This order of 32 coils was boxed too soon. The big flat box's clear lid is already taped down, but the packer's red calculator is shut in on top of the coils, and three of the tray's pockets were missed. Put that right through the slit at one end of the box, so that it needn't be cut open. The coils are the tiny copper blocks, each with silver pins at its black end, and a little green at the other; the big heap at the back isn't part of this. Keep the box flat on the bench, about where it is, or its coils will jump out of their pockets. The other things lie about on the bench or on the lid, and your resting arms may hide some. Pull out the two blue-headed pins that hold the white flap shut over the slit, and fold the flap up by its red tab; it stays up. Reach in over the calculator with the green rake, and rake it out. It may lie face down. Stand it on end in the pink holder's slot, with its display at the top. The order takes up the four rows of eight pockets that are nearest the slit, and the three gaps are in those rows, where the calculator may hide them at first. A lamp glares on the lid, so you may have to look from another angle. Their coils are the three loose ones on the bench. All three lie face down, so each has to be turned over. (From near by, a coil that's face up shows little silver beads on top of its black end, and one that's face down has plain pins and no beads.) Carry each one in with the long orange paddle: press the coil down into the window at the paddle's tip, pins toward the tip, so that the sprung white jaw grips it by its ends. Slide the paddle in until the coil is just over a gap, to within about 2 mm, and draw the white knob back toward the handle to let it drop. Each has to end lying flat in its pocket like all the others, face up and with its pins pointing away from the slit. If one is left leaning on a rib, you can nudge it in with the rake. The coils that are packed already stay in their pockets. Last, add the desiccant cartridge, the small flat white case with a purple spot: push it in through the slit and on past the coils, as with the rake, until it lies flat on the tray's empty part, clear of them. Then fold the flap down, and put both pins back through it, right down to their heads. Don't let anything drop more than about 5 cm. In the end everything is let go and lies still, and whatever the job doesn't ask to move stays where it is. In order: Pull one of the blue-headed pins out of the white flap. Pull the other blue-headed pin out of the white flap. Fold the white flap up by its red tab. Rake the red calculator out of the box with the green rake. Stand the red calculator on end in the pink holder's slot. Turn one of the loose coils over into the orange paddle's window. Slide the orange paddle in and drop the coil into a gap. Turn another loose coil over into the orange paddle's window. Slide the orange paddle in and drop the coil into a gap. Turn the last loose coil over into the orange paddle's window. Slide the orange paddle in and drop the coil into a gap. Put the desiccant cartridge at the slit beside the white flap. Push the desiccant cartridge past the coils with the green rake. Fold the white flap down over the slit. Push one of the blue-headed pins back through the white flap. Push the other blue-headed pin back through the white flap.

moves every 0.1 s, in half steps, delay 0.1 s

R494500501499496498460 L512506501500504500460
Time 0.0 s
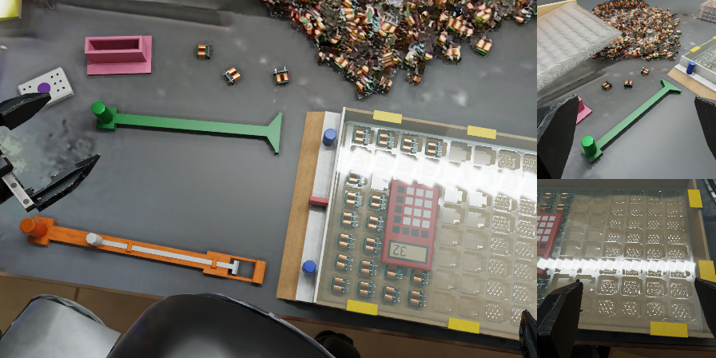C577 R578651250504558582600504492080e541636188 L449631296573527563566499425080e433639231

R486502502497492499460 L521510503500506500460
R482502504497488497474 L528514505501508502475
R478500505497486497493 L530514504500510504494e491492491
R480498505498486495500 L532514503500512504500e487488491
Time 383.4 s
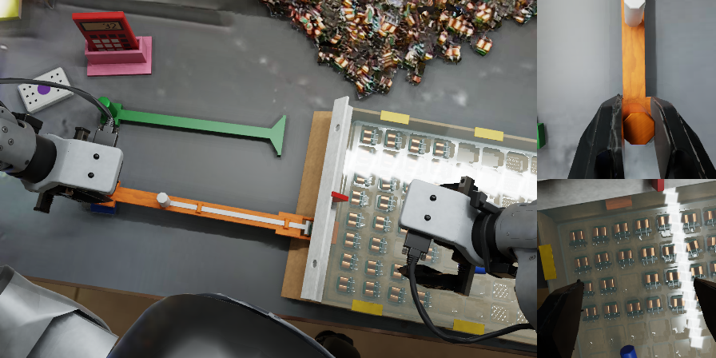C577 R538654272456589512531502595079e567608221 L452662285545589490481499402018e428580269

R504502500 L523502492e489502490
L525502493e486506489
L518506487
L515510480495500502490
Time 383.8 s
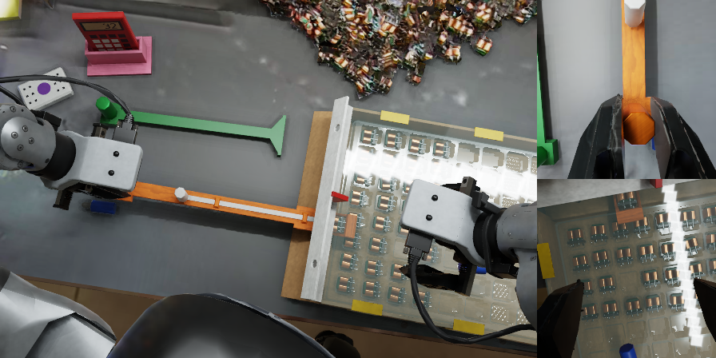C577 R539654272456589513532502595079e567608221 L457662286545589493482501402018e427580268

L525506487
L524502491
L527500492
L531500495
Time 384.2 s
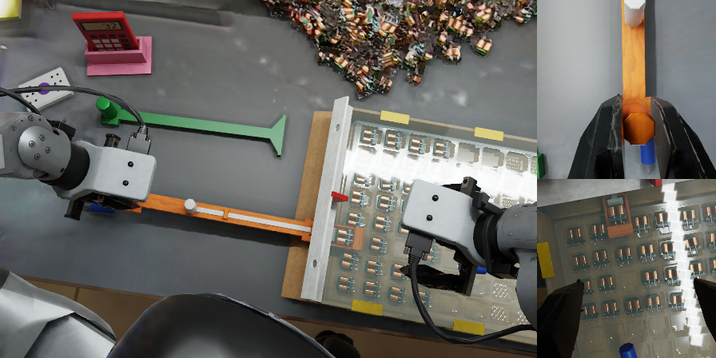C577 R539654272456589513532502595079e567608221 L460663283544589491481499402018e427580268

L529500496e487514495
L529500496e484518494
L526502490
L517508484495502504490
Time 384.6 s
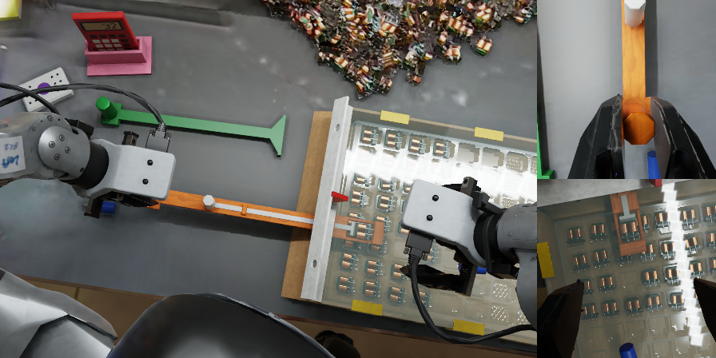C577 R539654272457589513532502595079e567608221 L465662284546589493482501402018e425582268

L522504490
L526500495
L528498494
L521498497
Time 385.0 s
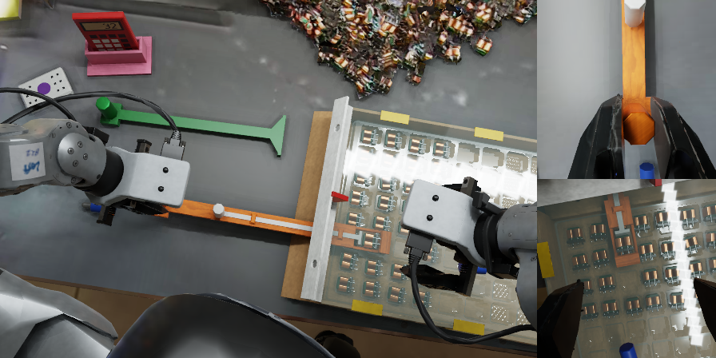C577 R539654272457589513532502595079e567608221 L468663282543590491482499402018e424585268

L521498497
L521498497
L523496496
L521496497
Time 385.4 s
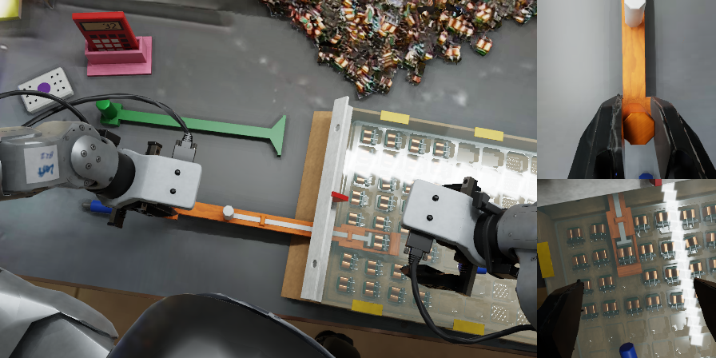C577 R539654272457589513532502595079e567608221 L471663281543590491482499402018e423587268

L519498498
L514498498
L514498498
L515498500
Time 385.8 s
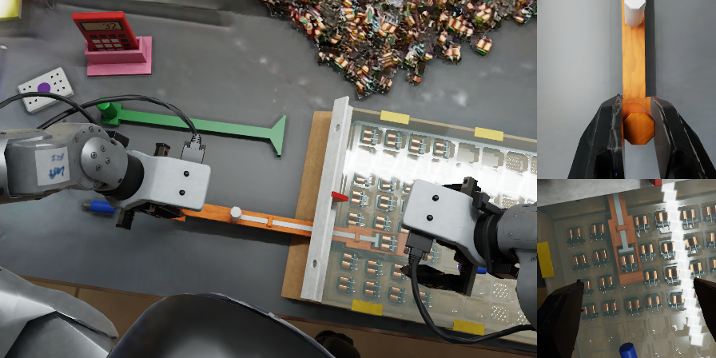C577 R539654272457589513532502595079e567608221 L473663281543590491482499402018e422590269

L519498498
L517498499
L517498499
L515498500
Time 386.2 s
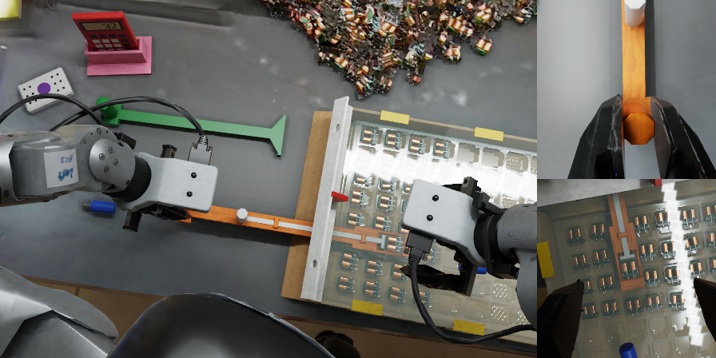C577 R539654272457589513532502595079e567608221 L475663280544590491483498402018e422593269

L513500500
L513500500
L516502501503504497490
L515500500503504497490
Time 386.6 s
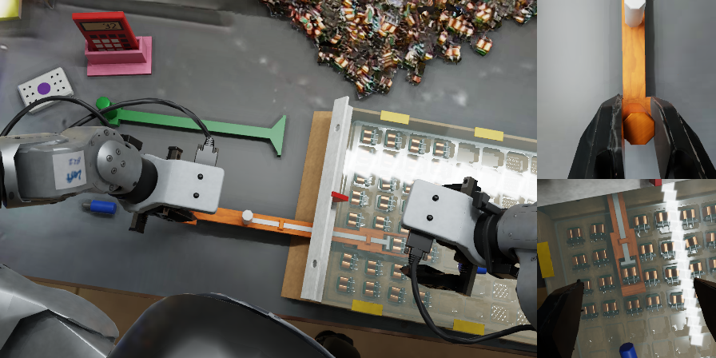C577 R539654272457589513532502595079e567608221 L477664280544589490483497402018e422596270

L512500501
L505498502
L507498501
L507498501
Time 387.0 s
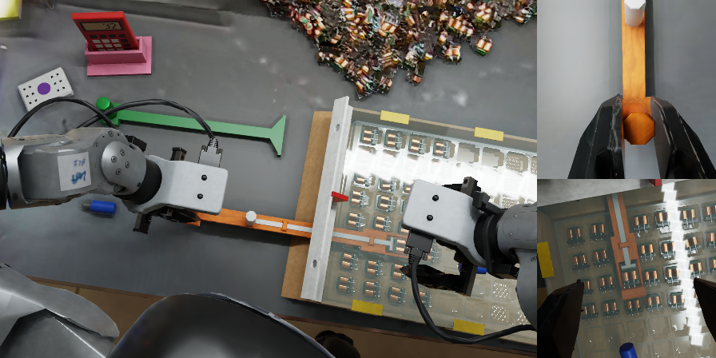C577 R539654272457589513532502595079e567608221 L477664280544589490483498402018e422597270

L507498501
L507498501
L507498501
L507498501
L507496501
L507496501
L505498502
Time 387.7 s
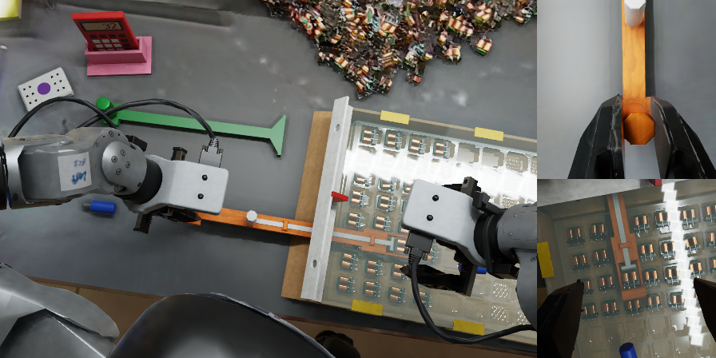C577 R539654272457589513532502595079e567608221 L478664280544589490482498402018e422598270

L505498502
L505498502
L503498503
L505498502
L505498502
L503498503
hold
L503498501
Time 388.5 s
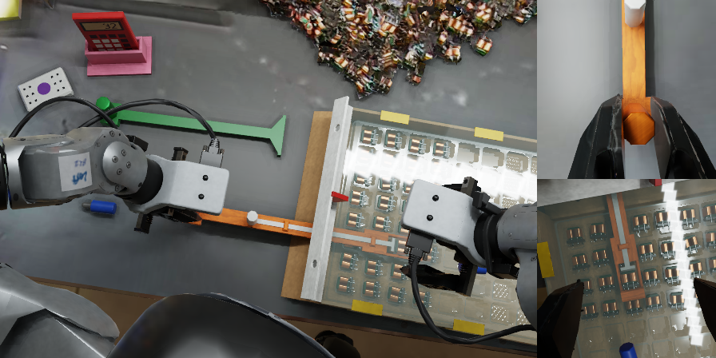C577 R539654272457589513532502595079e567608221 L478664280544589490482498402018e422598270

hold
hold
hold
hold
hold
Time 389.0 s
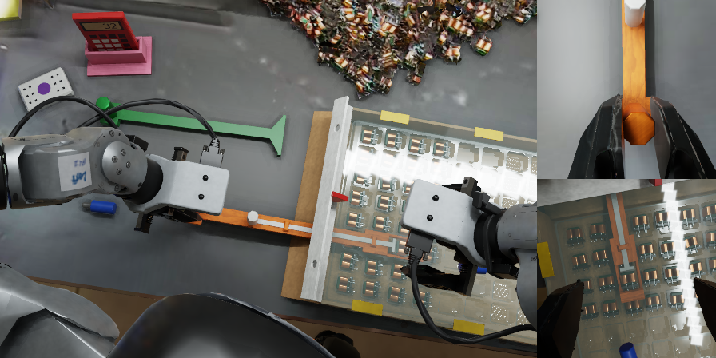C577 R539654272457589513532502595079e567608221 L478664280545589490482498402018e422598270

hold
R479480503502500505460
R459462506502498510460
R435454507505496515460
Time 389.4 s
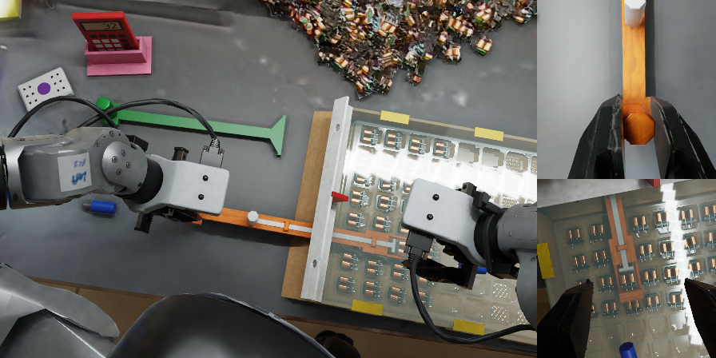C577 R538652272456589514533502594055e567608221 L478664280545589490481499402018e422598270

R423458509505494515461
R417470507505496515473
R417478507505496515490
R417492507503496516500
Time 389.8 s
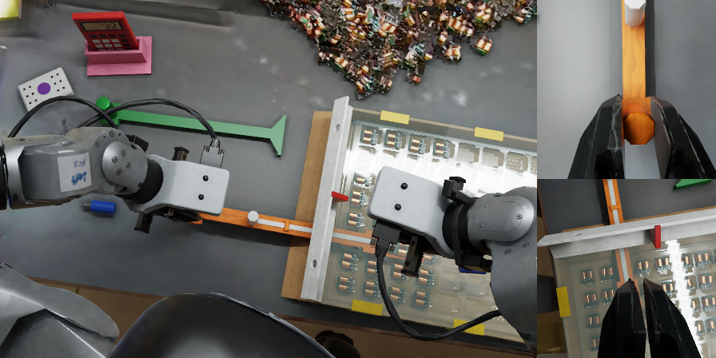C577 R526646274449584516531501595004e566609226 L478664280545589490481499402018e422598270

R417500507503496516500
R422514507504496514500
R426524505504496514500
R435536503503496512500
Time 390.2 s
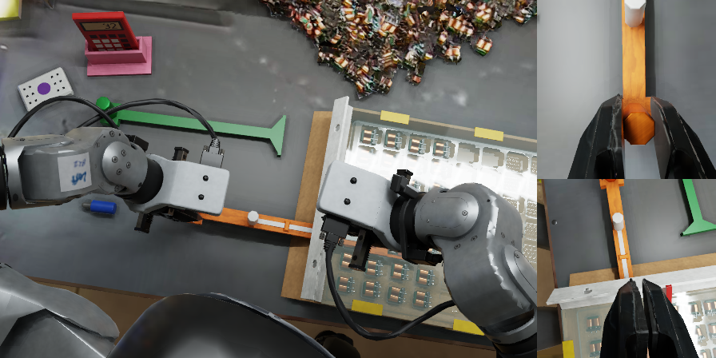C577 R512647276441578517530501595003e562615231 L478664280545589490481499402018e422598270

R448540502502496510500
R462536504503496507500
R474522501502496504500
R478520499502494504500
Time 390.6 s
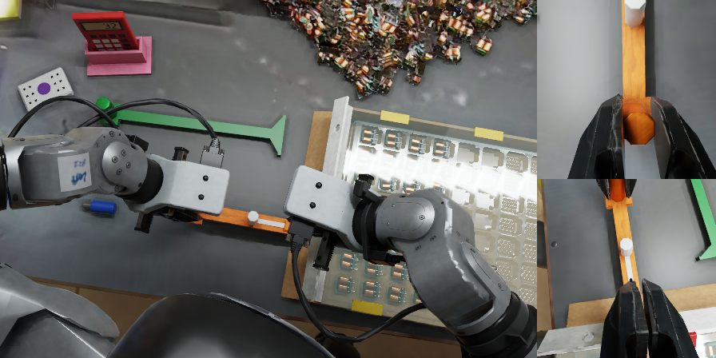C577 R504653277436574518529502596003e557621232 L478664280545589490481499402018e422598270

R479520498502496504500
R479522497502496505500
R480518496502496505500
R481516498502494504500
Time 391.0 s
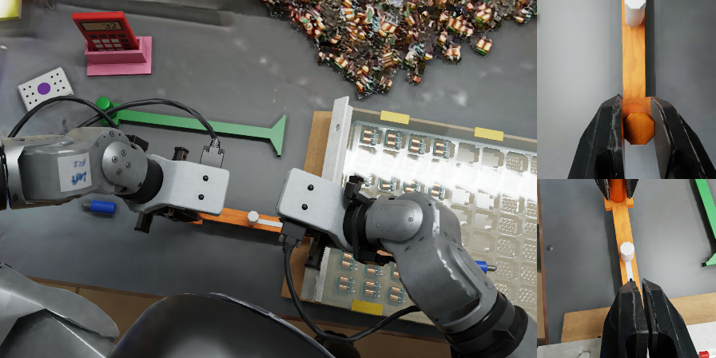C577 R501656277434573518529502596003e556623232 L478664280545589490481499402018e422598270

R481514498502494504500
R481514498502494504500
R480514496502496504500
R484508494
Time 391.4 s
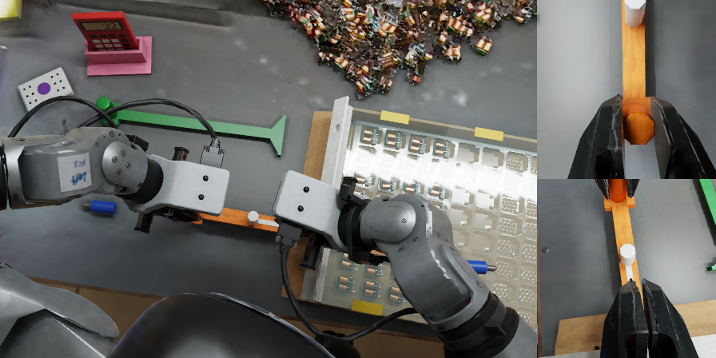C577 R500659277433572518528502596003e555624231 L478664280545589490481499402018e422598270

R487504495
R489500494
R489500494
R489500494
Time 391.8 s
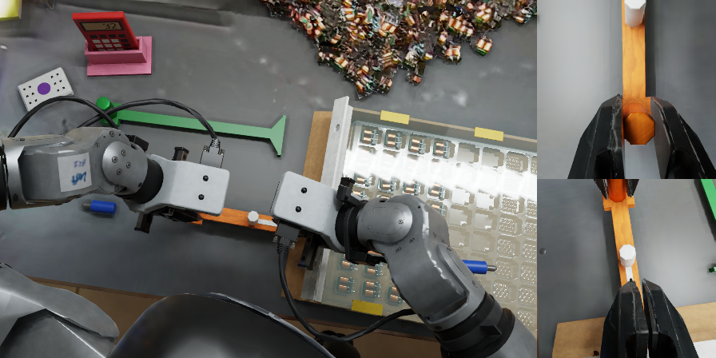C577 R500660277433572518528502596003e555625231 L478664280545589490481499402018e422598270

R489500494
R489500494
R489500494
R488500492
R490498493
R494498496
R494498496
R495498498
R495498498
R496498495
R497500497
R497500497
R497500497
R497500497
R497500497
R497500497
R492508497
R488514497
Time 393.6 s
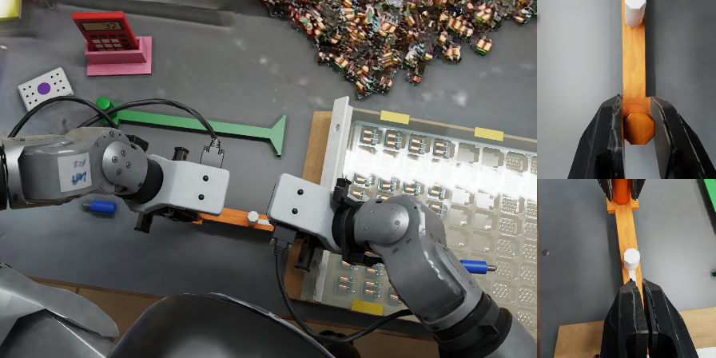C577 R499660277432571518527502596003e554625231 L478664280545589490481499402018e422598270

R487518500
R489514501
R489510501
R487508501
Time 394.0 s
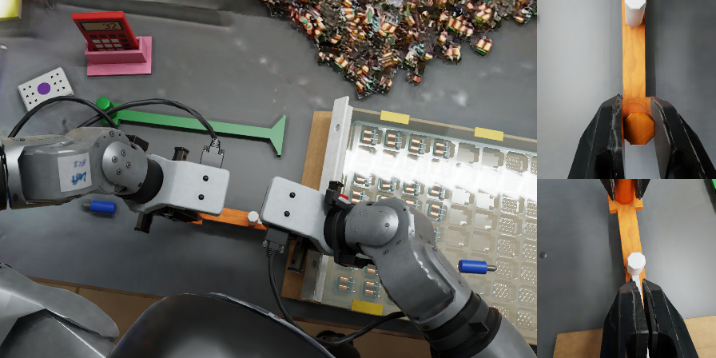C577 R497662277432571517527502596003e553627231 L478664280545589490481499402018e422598270

R487506501
R487504501
R492502501
R496500500
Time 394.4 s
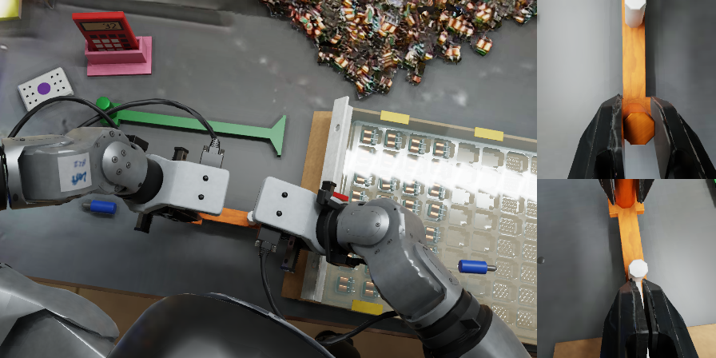C577 R495663277432571518527502596003e552627232 L478664280545589490481499402018e422598270

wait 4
R496498500
hold
hold
R506492499
R514486498
R514474498501498502540
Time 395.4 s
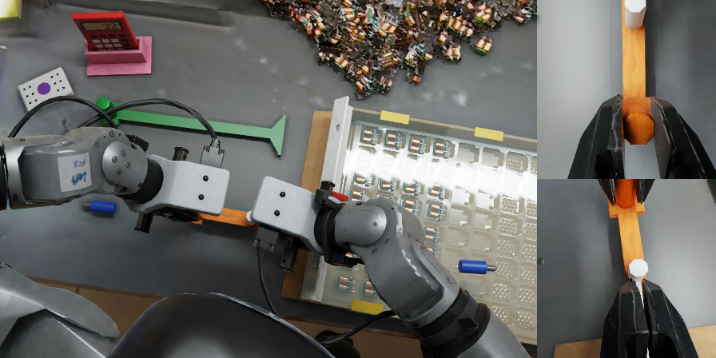C577 R495663277433572518527502596003e552627232 L478664280545589490481499402018e422598270

R513466500501500502540
R511464499500500500540
R513466499499502498540
R511472499497502499531
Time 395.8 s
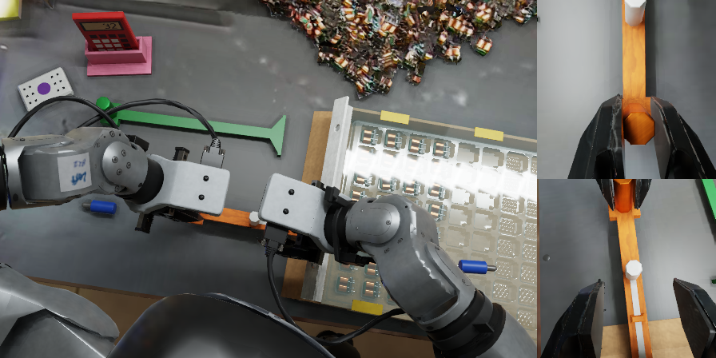C577 R497658277433572518526500597057e554625233 L478663280545589490481499402018e422598270

R520480500497502497514 L496498502
R529484500497502497500 L495496502
R533484500498504495500 L492494501
R531482501498504495500 L493494503
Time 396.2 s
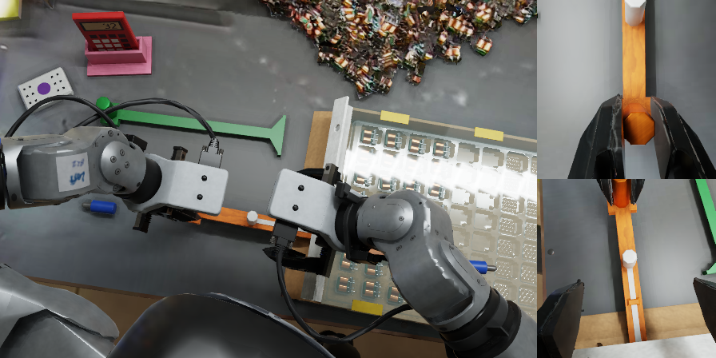C577 R500655277435574518527501596078e556622233 L478663280544589491481499402018e422597270

R533482500498504495500 L495494502
R528486503 L496494502
R527486501498502495500 L488498503
R529484502498502495500 L483498506
